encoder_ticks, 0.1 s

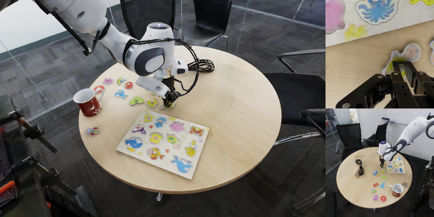R joints -8 75 5 -74 -10 149 -10, 686 -43 17, 0 0 -100, -18 98 0, 17. Camera 341 -493 589, 39 56 -73, 75 -65 -9
1952,2896,2108,1209,1936,3739,1934,17

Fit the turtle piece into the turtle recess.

1958,2892,2103,1205,1934,3740,1940,0
